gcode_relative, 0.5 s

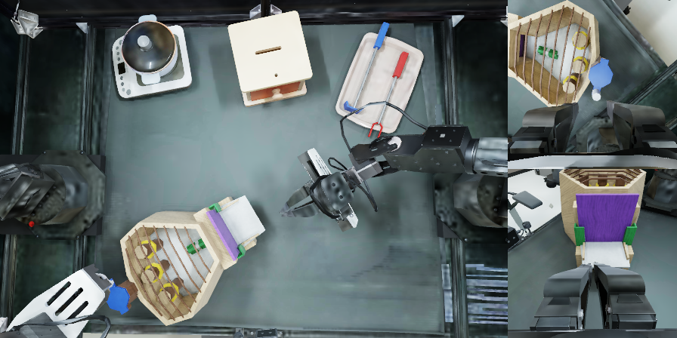R -31 -38 134, -46 78 -42, 86 51 0, 0. L -145 258 257, -1 -1 -100, -71 71 0, 34. Camera -1 5 702, 9 3 -100, 0 -100 -3

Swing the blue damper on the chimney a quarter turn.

T2 G91 G1 X-1.0 Y1.8 Z-3.8 A0.0 B0.0 C0.0 S34.0
